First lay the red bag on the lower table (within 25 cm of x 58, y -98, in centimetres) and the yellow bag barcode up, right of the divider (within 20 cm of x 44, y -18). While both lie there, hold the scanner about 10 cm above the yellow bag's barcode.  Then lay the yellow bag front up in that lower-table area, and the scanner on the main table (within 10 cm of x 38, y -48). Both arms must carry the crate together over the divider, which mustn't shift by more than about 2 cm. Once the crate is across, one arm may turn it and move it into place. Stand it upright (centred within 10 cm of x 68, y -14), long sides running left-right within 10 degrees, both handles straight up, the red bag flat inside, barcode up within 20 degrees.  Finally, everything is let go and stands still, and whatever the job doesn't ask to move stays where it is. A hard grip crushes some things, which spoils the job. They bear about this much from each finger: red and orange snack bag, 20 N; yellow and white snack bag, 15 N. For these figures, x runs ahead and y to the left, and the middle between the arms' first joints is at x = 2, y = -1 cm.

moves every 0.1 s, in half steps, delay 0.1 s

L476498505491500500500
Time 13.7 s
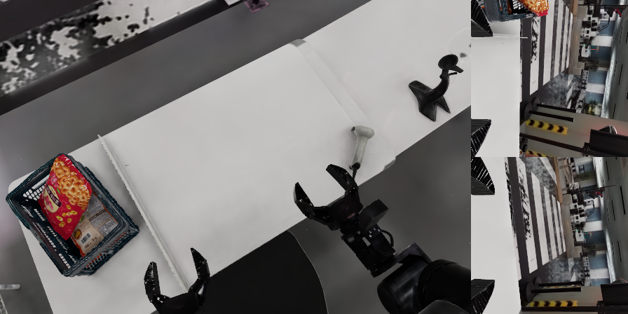C571 R543702311448517584586512550095e618660189 L457709262472522593595489531095e499669123

L453496512482500501500
L437482518480500504500e424522508
L437482518480500504500e412524511
L440480517481502507500
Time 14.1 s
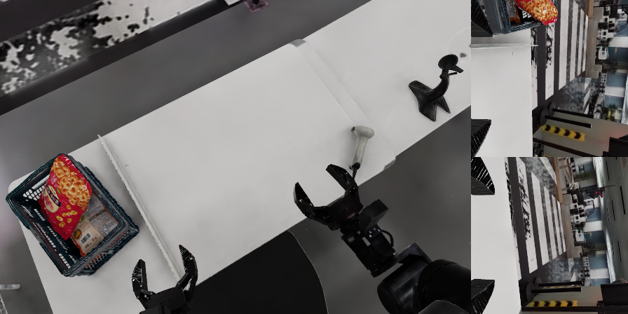C571 R543702311448517584586512550095e618660189 L448710263472536589594493532095e490672125

L440480517482500505500
L437482518480500504500
L435482519480500504500
L433480518482500505500e428530564
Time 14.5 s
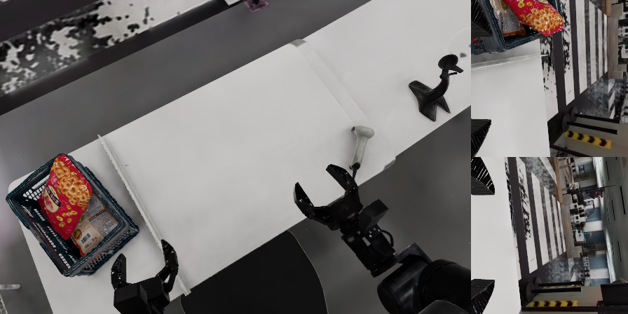C571 R543702311448517584586512550095e618660189 L437709266473549583595500532095e478679133

L435480519482500505500e425526569
L433482518480500504500
L435484519480500504500
L433484518482500505500
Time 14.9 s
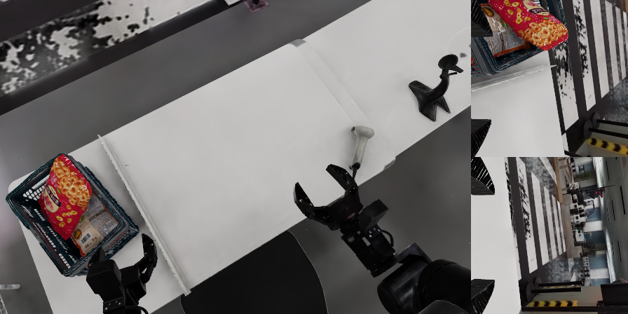C571 R543702311448517584586512550095e618660189 L425707268472561574595506530095e463684147

L435484519480500504500
L435486517479498504500
L438484521481500503500
L432488515480500504500
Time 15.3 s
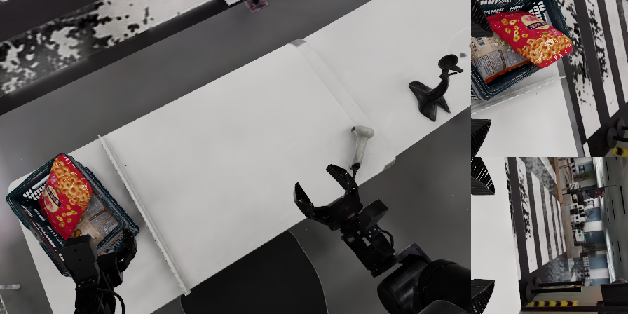C571 R543702311448517584586512550095e618660189 L414706271472571564595512528095e448682163

L425492510478498505500
L438494512479498502500
L447494511484498502500
L457496509486500502500
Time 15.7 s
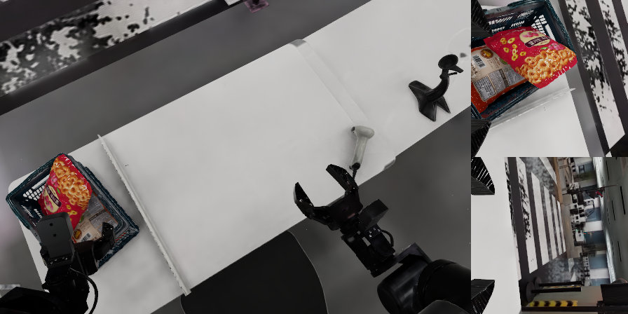C571 R543702311448517584586512550095e618660189 L402704274470579554595518526095e429669170

L478498505493500501500e465460510
L480496504493500501500
L479500502491500500500
L480496506495500502500
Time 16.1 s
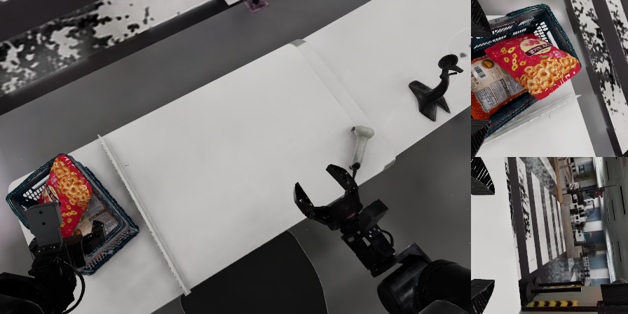C571 R543702311448517584586512550095e618660189 L396704275470582548595520525095e422662174

L485498504495500502500e474464504
L486500502494500499500e471458500
L478498501493498501500
L485498504
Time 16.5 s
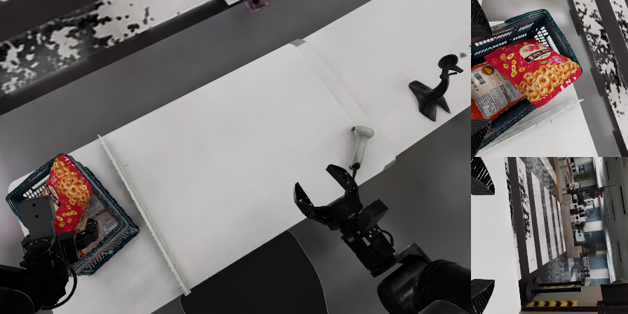C571 R543702311448517584586512550095e618660189 L393703275469584545595522524095e418656176

L489498504497500501500e484472502
L496500500e485474495
L495500498
hold
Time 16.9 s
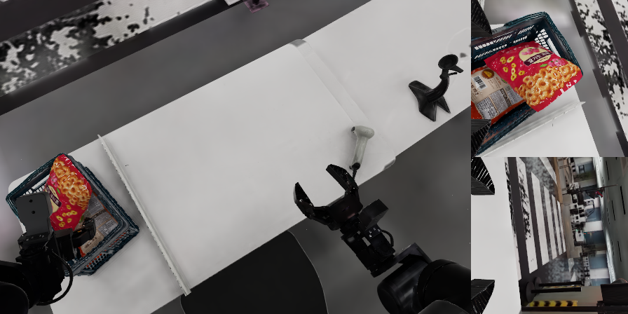C571 R543702311448517584586512550095e618660189 L392703276469585543594523524095e416652176

hold
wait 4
L490518513502508510500
L482538525505514518500
L491550525504518520500
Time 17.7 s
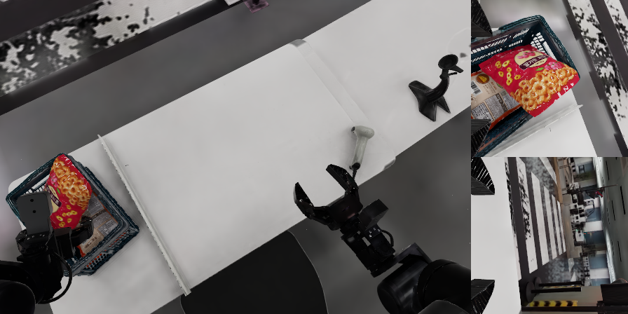C571 R543702311448517584586512550095e618660189 L389704277466583545594526523095e415652176

L492556523504520520500e496490480
L489554524504520520500e498494486
L488554523502518521500
L489554524504518521500
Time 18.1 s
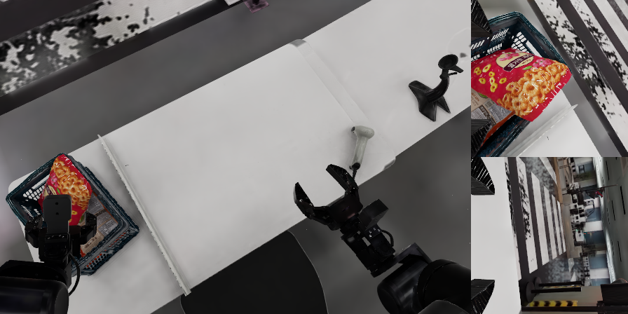C571 R543702311448517584586512550095e618660189 L385713283460575554591539512095e415650172

L489554524504518520500
L488558521503518519500
L486558522503518519500
L487558525502514514500
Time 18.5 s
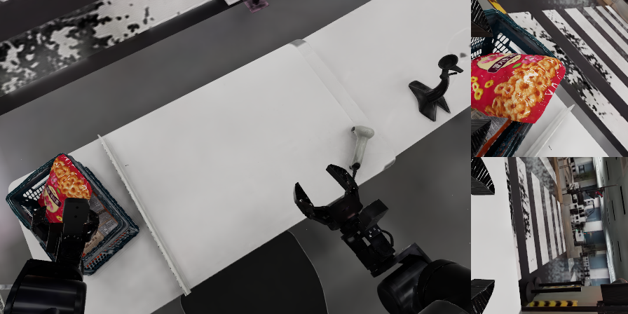C571 R543702311448517584586512550095e618660189 L381722290456565562584554503095e416653172

L485556524502508510500
L482548529500504504500
L477542531
L474528530501498503500
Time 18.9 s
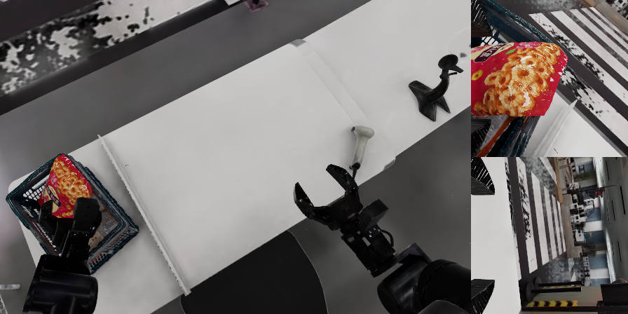C571 R543702311448517584586512550095e618660189 L377733296456560567580561497095e419658178

L471522524502496505500
L466500513507490514500
L459482504511486520500
L472486498508490512500
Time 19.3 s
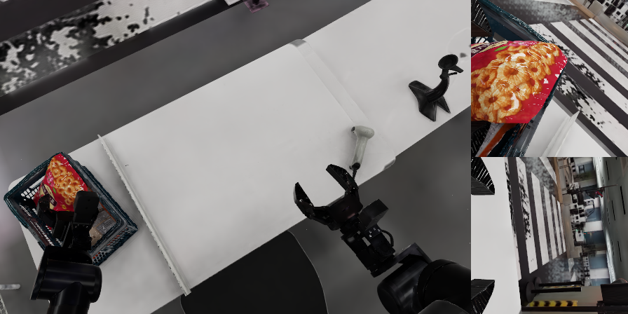C571 R543702311448517584586512550095e618660189 L371735301449554566575566504095e422661184

L479498504506494507500
L474500508505494509500
L473502506503494508500
L481498503502496505500
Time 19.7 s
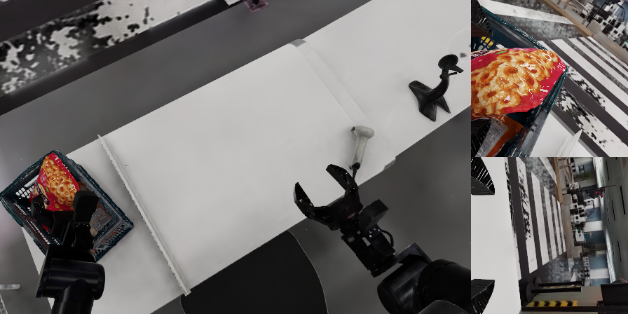C571 R543702311448517584586512550095e618660189 L366735301442548566570571510095e424663186

L497486492501498503495
L512478483502500501495
L511486490502500501495
L510498498500500500494
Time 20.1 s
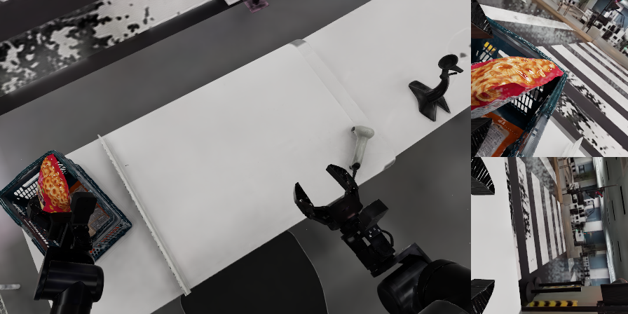C571 R543702311448517584586512550095e618660189 L365732300440546566568572512092e423663185

L506502501498500499494
L504502502501500498494
L502500501501500498494
L502500501500500500494
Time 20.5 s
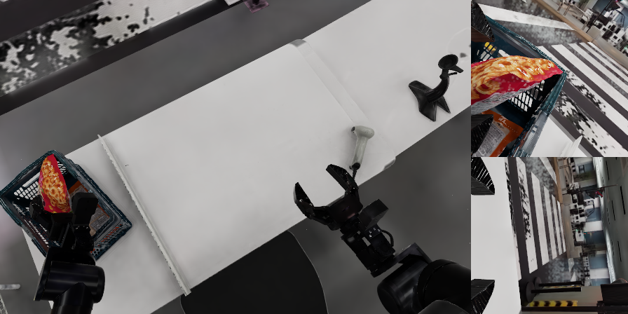C571 R543702311448517584586512550095e618660189 L366732299440546565569572512085e423663184

L500500500500500500494
L500500500500500500494
L500500500500500500494
L500500500500500500494
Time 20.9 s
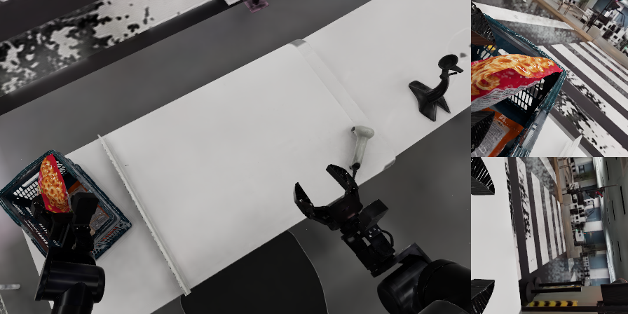C571 R543702311448517584586512550095e618660189 L366732299440546565569572512079e423663184

L500500500500500500494
L500500500500500500494
L500500500500500500494
L500500500500500500494
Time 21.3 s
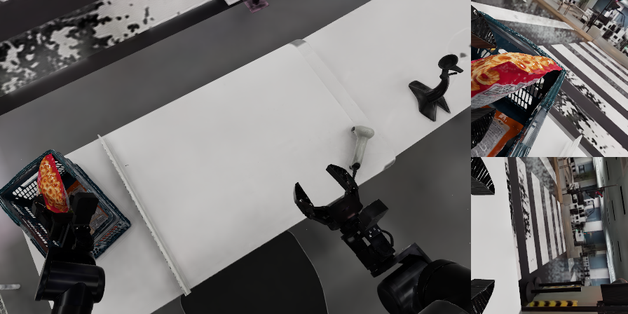C571 R543702311448517584586512550095e618660189 L366732299440546565569572512073e423663184

L500500500500500500494
L500500500500500500494
L500500500500500500494
L500500500500500500494
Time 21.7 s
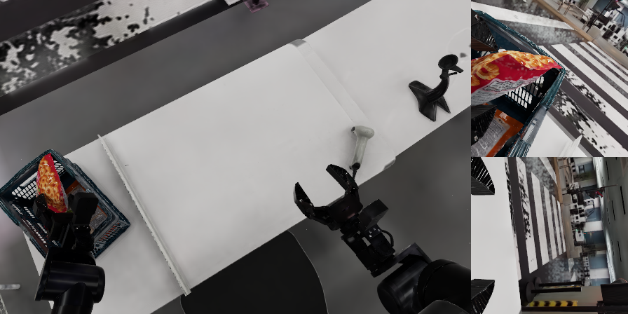C571 R543702311448517584586512550095e618660189 L366732299440546565569572512066e423663184

L500500500500500500494
L500500500500500500494
L500500500500500500494
L500498500500500500494
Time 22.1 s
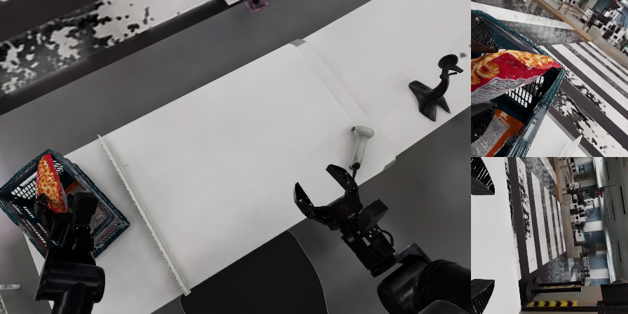C571 R543702311448517584586512550095e618660189 L366732299440546565569572512063e423663184

L500498500500500500507
hold
R484498497488498501500 L510478498500500500504
R468494494479498504500 L522458495
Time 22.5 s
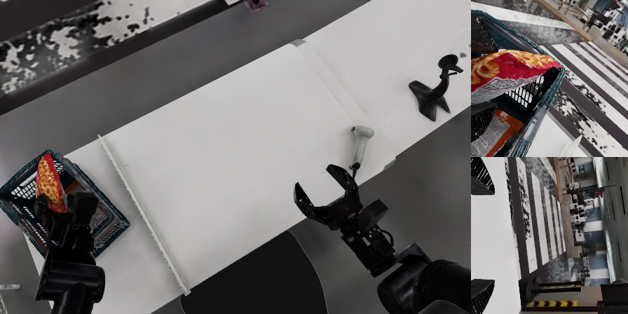C571 R542703311448519583585513550095e619660189 L367732299440547565569572511061e423662183

R459482493477496507494e540496538 L529442498
R458484492475496506494e551500553 L535440500501504503500
R460486491481494503489 L536436507499510506500
R468484494485496504491 L534434511500514511500
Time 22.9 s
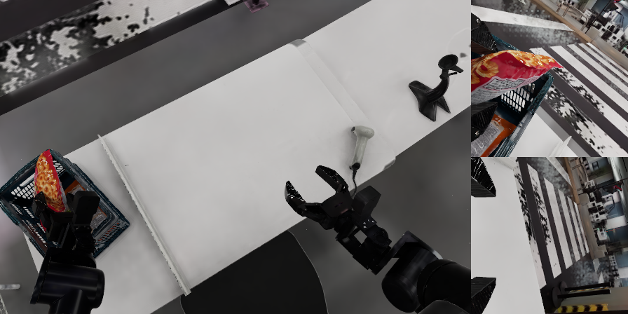C571 R536702309446532578584525548090e625660195 L372721298440546566568573510060e420659179

R473488497485498504494e522508543 L532428517499514513500
R484488502492498503500e531502544 L522456510499510508500
R479492497492496503500 L523454512500510509500
R478496495486498502500 L526448510497512512500
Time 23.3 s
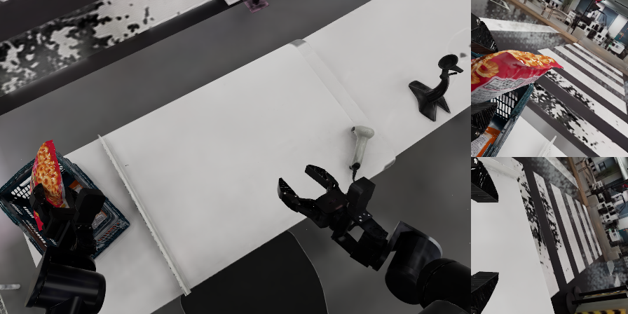C571 R531700308444538574583532546082e628662202 L376709300442542570563578504060e417654177

R474488499486498502500 L532430517499516513500
R484488502493498501500e511510534 L521454512499510506500
R478486501489498504494e509514543 L530464507498510510500e497494492
R466492493478498505494 L546458505496516514500e496492489
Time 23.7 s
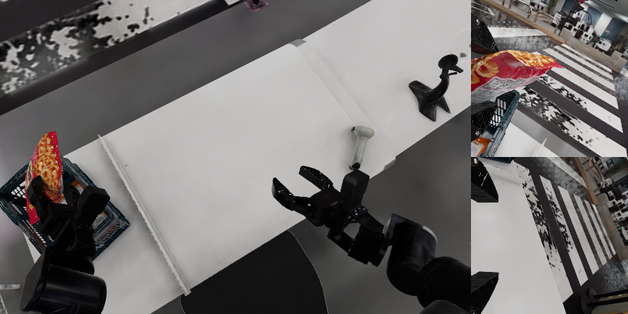C571 R527700307443544569582538543082e628665208 L381698302445539574556583498060e415651175

R460484497478496505489 L559472505499516513500
R461480500480496506492 L555492499500512511500
R463482503478498505491 L563512496497512507500
R464486502478498505494 L561516492496512509500
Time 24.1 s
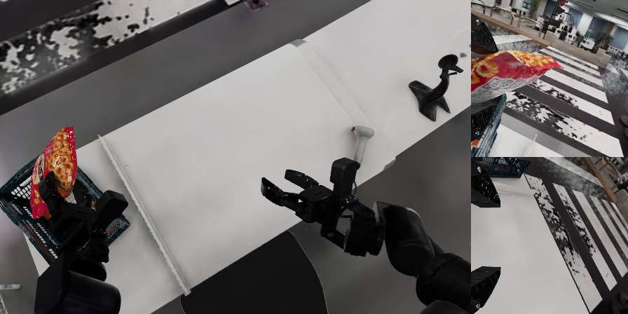C571 R519699304439554558579549537071e624672217 L392694303449535579548587492060e415650174

R462486503479498504492e471532564 L561518492498512510500
R462488501478498505494e471528566 L561520490498512510500
R459488499478496505492 L561520490496512509500
R460492495476496505495 L562518493496512509500
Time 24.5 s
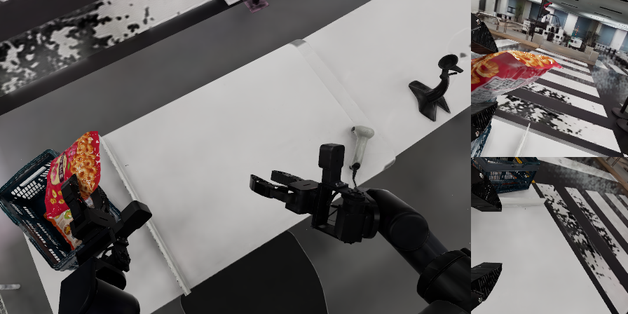C571 R511696304436562546577558528063e617679229 L403696301453533582541590487060e415651173

R458488496476496505493 L562518495498512510500
R460490497476498505495 L563516496499512508500
R460488497475498506492 L562516493497512507500
R459490493475498506494 L562514493498512510500
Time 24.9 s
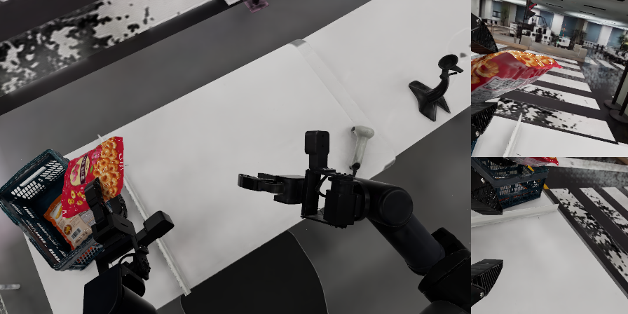C571 R503695302434567533574564519055e610683240 L415699300458531585533593483060e416653173

R460490495476498505492 L562514495498512510500
R459492495475496506495e477500551 L564518494498512510500
R459490495475496506492e483496554 L562516495498512510500
R461494494474496504494 L562518493496512509500
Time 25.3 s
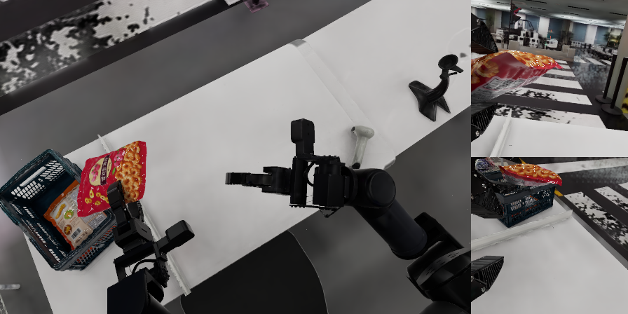C571 R495693300430569518571570507047e603685248 L427702298462529588524595479060e417655175

R459492493476496505492 L562514495498512510500
R459492495476498505495 L562514493499512508500e514518513
R463492494476498505493e492488547 L556516492497510507500e512518512
R469492495480498504495e506482551 L550518492495508506500
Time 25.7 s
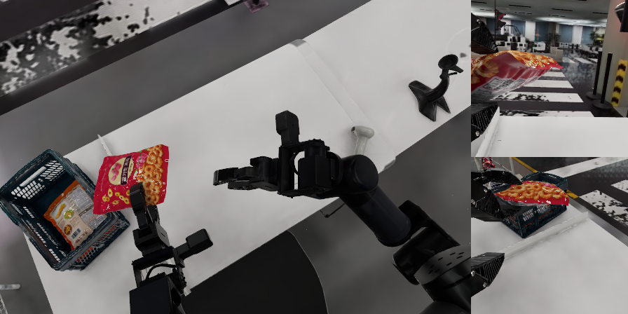C571 R488691299428569506569572497039e598685255 L437704298467527590516596477060e419657178

R479498497487498501500 L542514495498508505500
R485498495491498500500 L522504499
R488498497493498501495e508486526 L516504498499502502500
R488498497493498501495e513482530 L518502499500504504500
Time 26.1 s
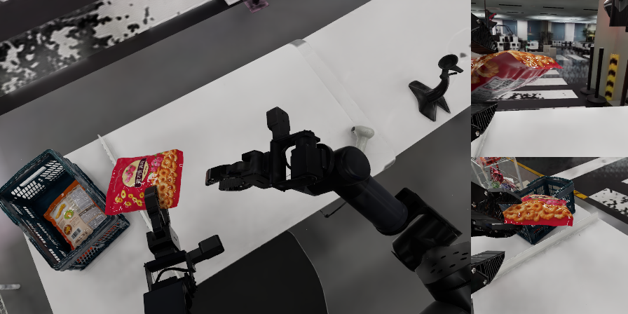C571 R484690298426568497567573490035e597683261 L445707296470528591511596474060e420659180

R489500500494500499500 L522504499
R488498497493500501500 L517506497499504502500
R490498498493498501500e506488520 L516504498
R490498498493498501500e510484526 L516504498498502504500
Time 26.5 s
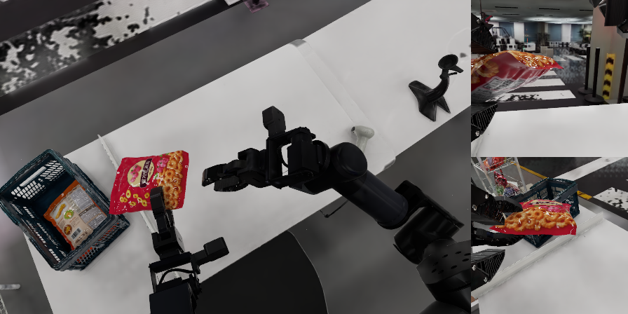C571 R481689297426567494567573486030e598681265 L448707296472527592509596474060e421660182

R491500500494500499500 L517502501500504504500
R495500498 L511502500e506508496
Le506508492
Re507494508 L500506496
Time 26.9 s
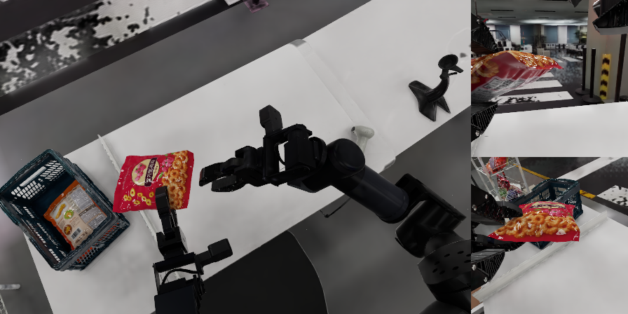C571 R480689297425566490566573483030e599679269 L450707296473526593506597474060e422661182

Re507494508
hold
hold
hold
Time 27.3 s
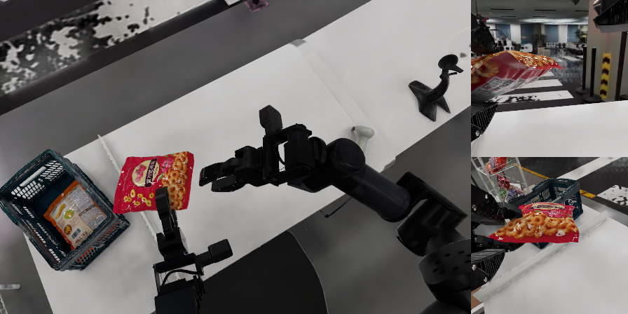C571 R480689297425566490567573483030e600678269 L450708296473527592506596474060e422661182

R488516508502502514500
R479534517506506527500
R487556520504508526500
R485552519504508526500
R483548519504508526500
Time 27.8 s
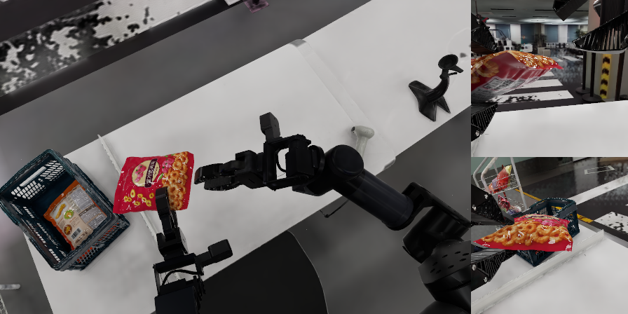C571 R475694300414551496551585485030e602680264 L450708296473527592506596474060e422661182

R484544512501506522500
R490534507501504513500
R488526501500502509495
R486520498500502509495
